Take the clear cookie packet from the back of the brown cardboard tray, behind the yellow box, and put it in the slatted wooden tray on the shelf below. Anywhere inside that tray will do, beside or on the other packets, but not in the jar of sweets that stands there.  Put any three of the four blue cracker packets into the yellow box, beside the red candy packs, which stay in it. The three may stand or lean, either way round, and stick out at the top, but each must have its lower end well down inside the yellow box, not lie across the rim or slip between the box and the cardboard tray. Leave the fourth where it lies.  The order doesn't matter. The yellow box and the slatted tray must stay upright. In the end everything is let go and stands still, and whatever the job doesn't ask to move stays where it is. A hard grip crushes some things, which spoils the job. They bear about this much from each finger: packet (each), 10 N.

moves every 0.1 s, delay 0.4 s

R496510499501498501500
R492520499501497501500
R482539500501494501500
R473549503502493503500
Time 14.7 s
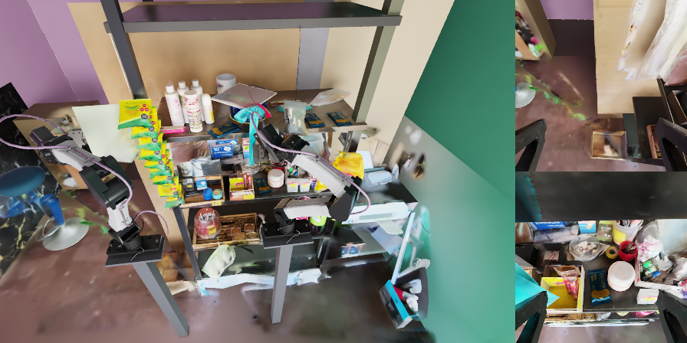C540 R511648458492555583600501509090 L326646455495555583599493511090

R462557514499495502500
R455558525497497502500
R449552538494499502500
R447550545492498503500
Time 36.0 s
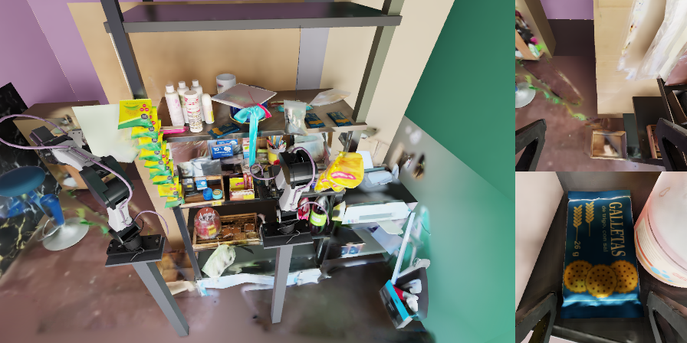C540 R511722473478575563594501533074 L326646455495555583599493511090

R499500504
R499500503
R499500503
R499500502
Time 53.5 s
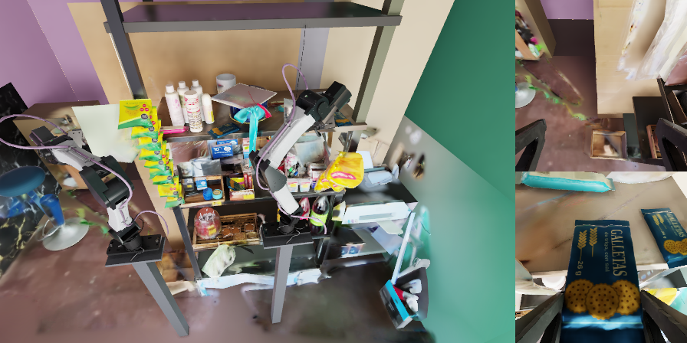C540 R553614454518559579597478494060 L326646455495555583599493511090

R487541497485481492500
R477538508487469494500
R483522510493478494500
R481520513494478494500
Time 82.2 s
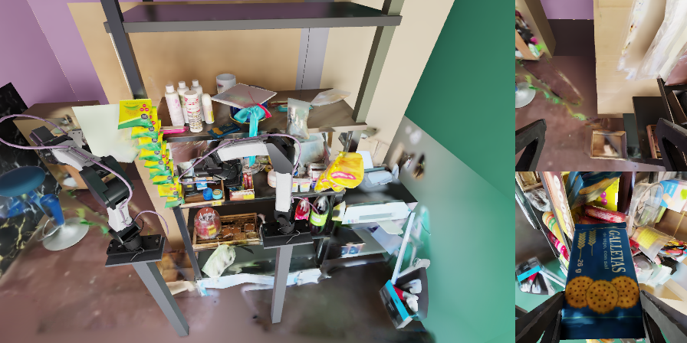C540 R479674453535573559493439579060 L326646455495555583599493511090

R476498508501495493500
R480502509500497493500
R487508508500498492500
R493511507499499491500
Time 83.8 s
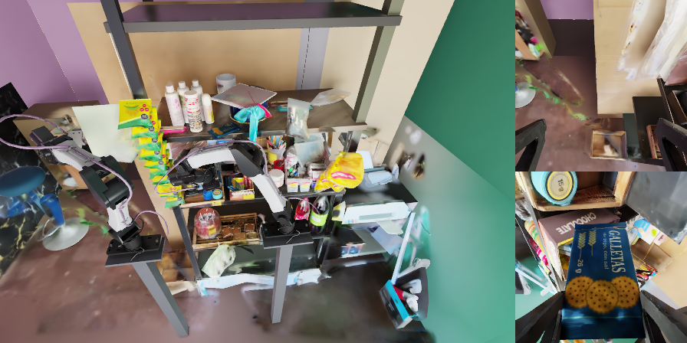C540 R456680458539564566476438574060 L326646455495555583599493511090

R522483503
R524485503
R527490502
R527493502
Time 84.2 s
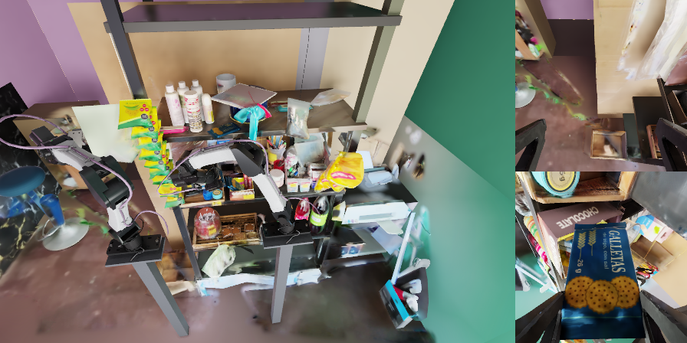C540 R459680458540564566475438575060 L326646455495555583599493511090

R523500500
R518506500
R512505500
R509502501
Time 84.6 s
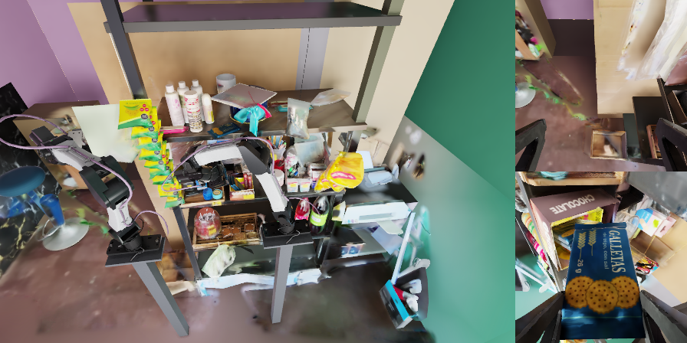C540 R464677458540564566476438574060 L326646455495555583599493511090

R507498501
R508497501
R509497501
R509496501
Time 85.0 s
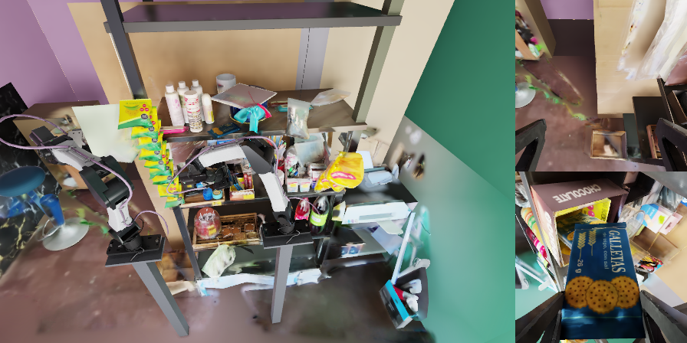C540 R467679458540563566475438575060 L326646455495555583599493511090

R508496501
R505497501
R504499500
R502500499
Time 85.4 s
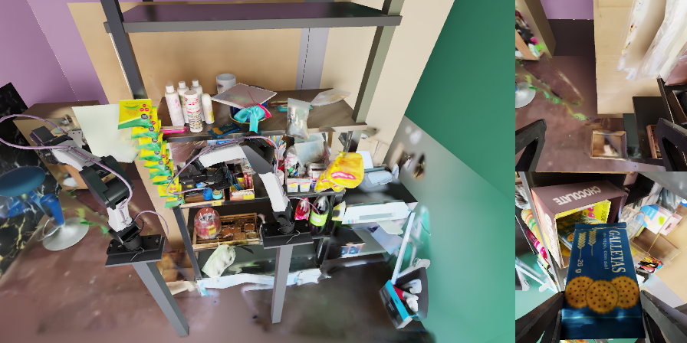C540 R468679458540564566475438574060 L326646455495555583599493511090

hold
hold
hold
R502501501496499499500
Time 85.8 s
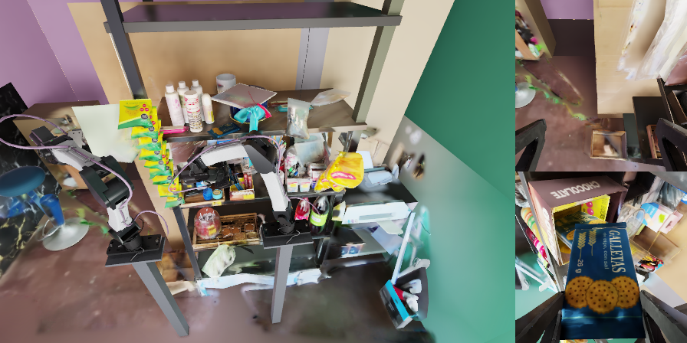C540 R469678458540564566475438575060 L326646455495555583599493511090

R502503502492499498500
R501507504489499496500
R499511504487500496500
R494517504488500495500
R489524504488500493500
R488529504489500493500
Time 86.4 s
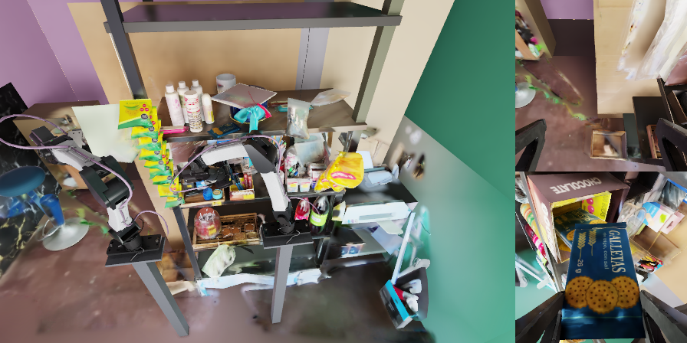C540 R471678459542564564472442577060 L326646455495555583599493511090

R490531504489500494500
R491525504489500496500
R490521504489499498500
R489518504489499497500
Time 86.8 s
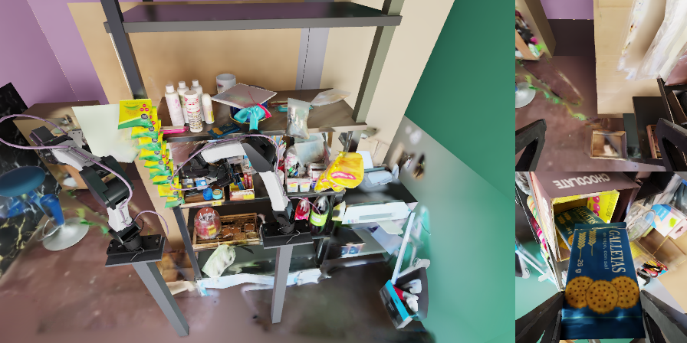C540 R470681462546566559469449580060 L326646455495555583599493511090

R490517503488498496500
R490517503488498495500
R493516502487498493500
R495516501487499493500
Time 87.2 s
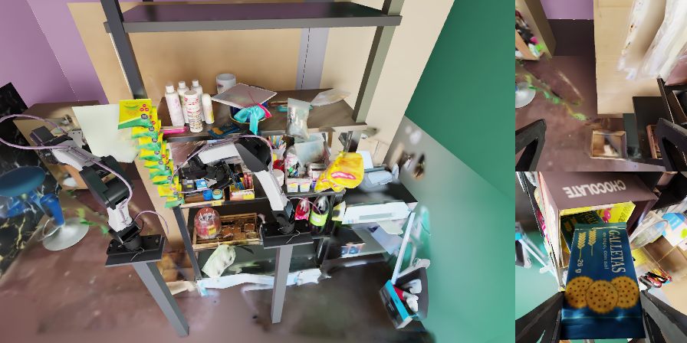C540 R470686464550568554466458584060 L326646455495555583599493511090

R496516501487500493500
R498514499490501495500
R498511497492501497500
R498509496494501498500
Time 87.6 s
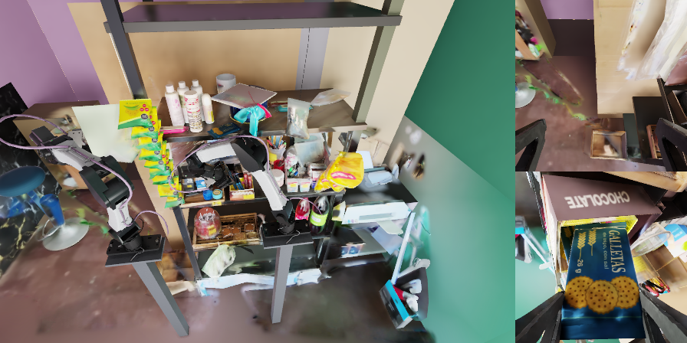C540 R468689466552569550462466586060 L326646455495555583599493511090

R497509496495501498500
R497509496496501499500
R497509496496501499500
R498508496496501499500
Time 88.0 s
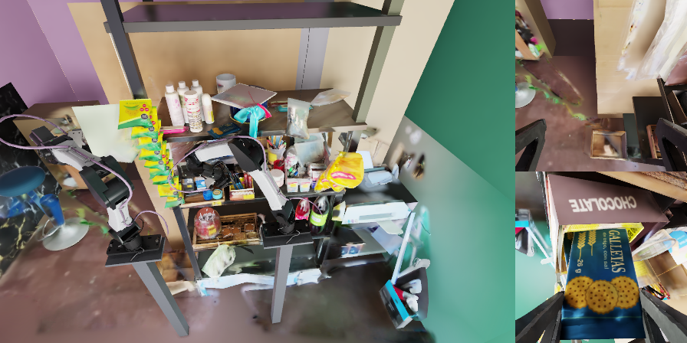C540 R468690467554570546460473588060 L326646455495555583599493511090

R498505497
R499502498
hold
hold
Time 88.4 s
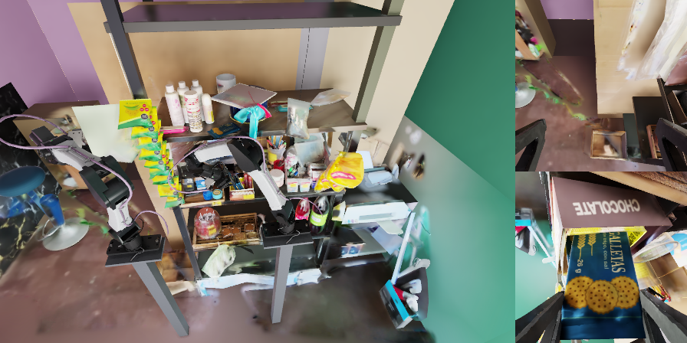C540 R468692466556570544460476589060 L326646455495555583599493511090

hold
hold
R500499500500500500530
R500500500500500500530
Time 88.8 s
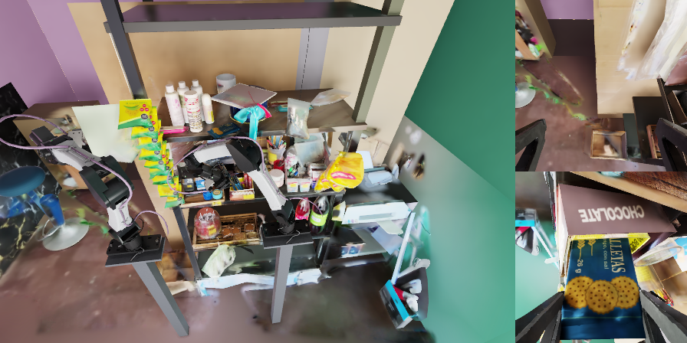C540 R467693466556571543461477589060 L326646455495555583599493511090

R500500501500500500517
hold
hold
hold
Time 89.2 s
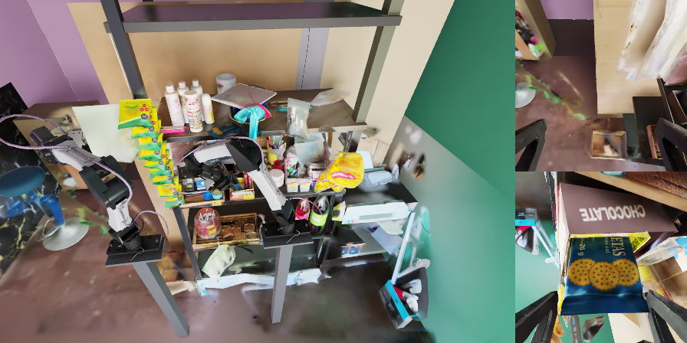C540 R468693466556571543461477589080 L326646455495555583599493511090

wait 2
R499497498504500503500
R499494496507500505500
R500491493511502509500
R502487492515503512500
R500478489518502514500
R499472489519502514500
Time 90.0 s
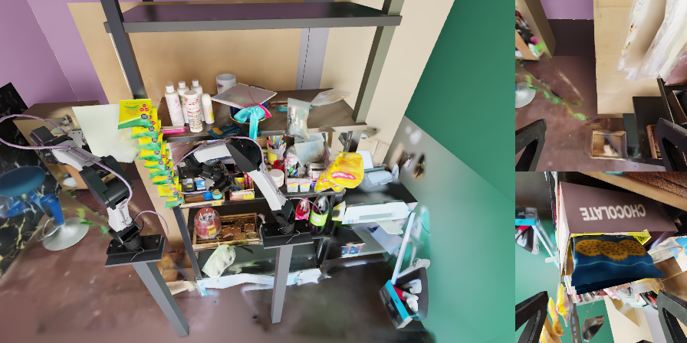C540 R468693466556571543461477589089 L326646455495555583599493511090

R503466484518503516500
R508463479516504518500
R514464473514506519500
R516466469512508520500
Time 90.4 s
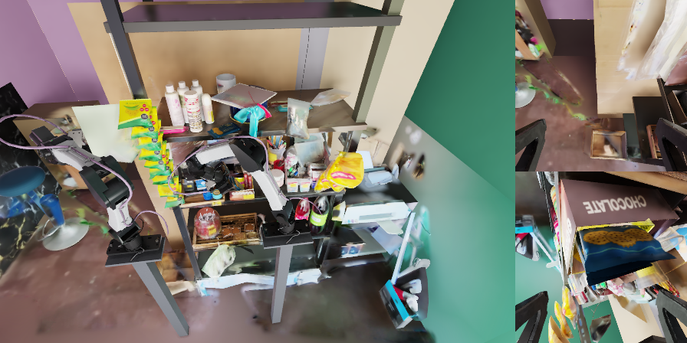C540 R469690463552571548465467588089 L326646455495555583599493511090

R516476473510509516500
R514484477507509513500
R510493486504508508500
R508497491503505505500
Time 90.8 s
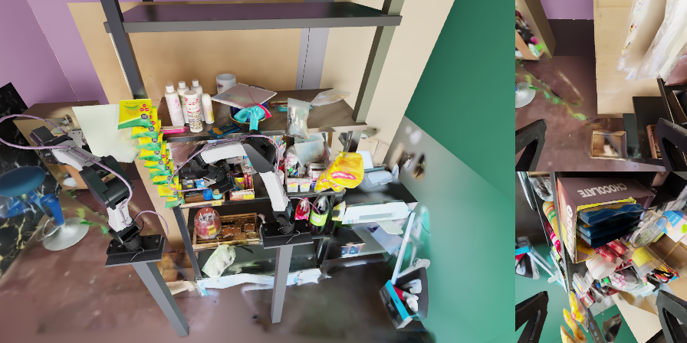C540 R470680456542572555475451583089 L326646455495555583599493511090

R506498495502503504500
R504499496501502503500
R503498496501501503500
R503498496501501503500
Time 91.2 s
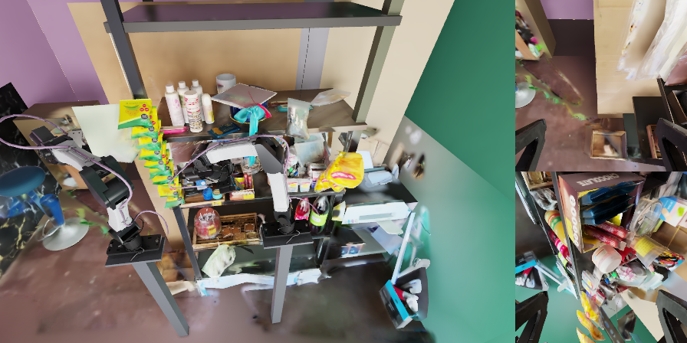C540 R473675450538572558486443581089 L326646455495555583599493511090

R503498496
R502498498
hold
hold
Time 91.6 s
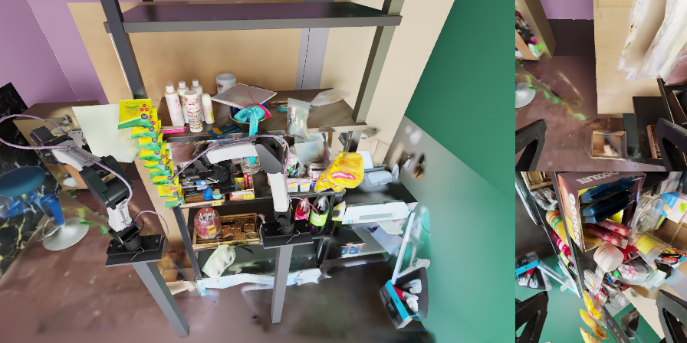C540 R474675449538572557488442581089 L326646455495555583599493511090

hold
hold
hold
hold
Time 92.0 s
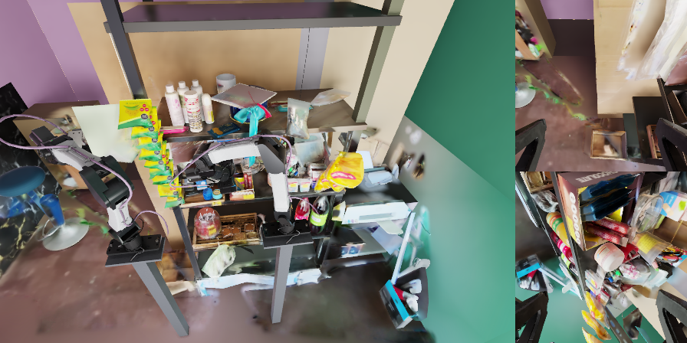C540 R475674449537573558489442580089 L326646455495555583599493511090

hold
hold
hold
hold
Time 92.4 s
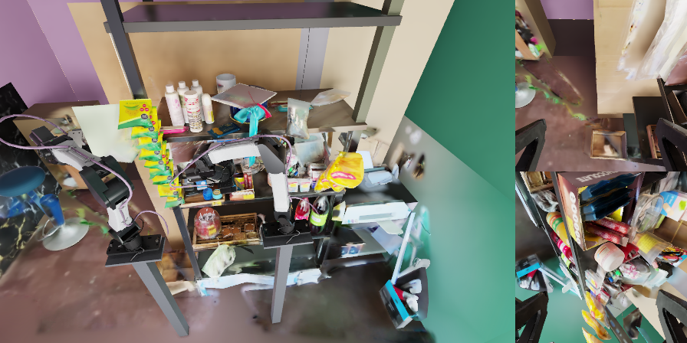C540 R475674449537573558489442580089 L326646455495555583599493511090

hold
hold
hold
hold
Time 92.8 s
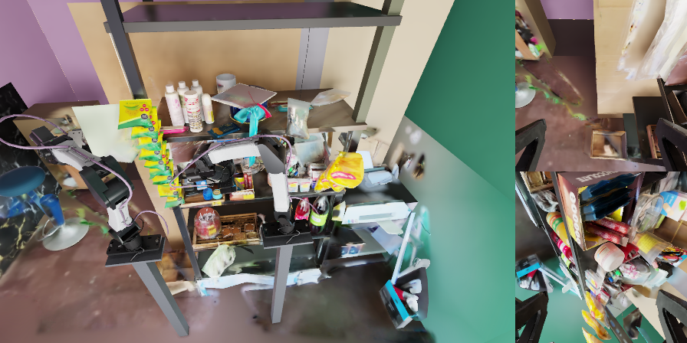C540 R475674449537573558489442580089 L326646455495555583599493511090

hold
hold
hold
hold
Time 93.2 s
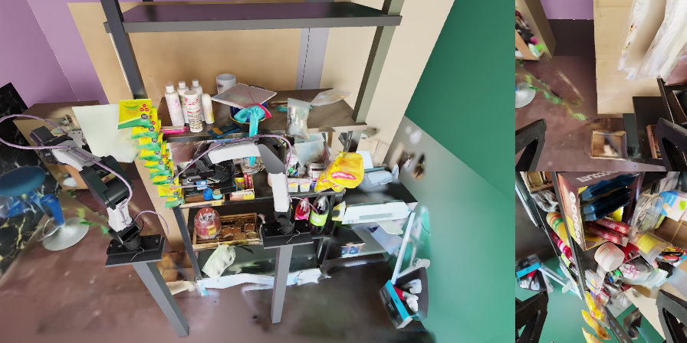C540 R475674449537573558489442580089 L326646455495555583599493511090

done
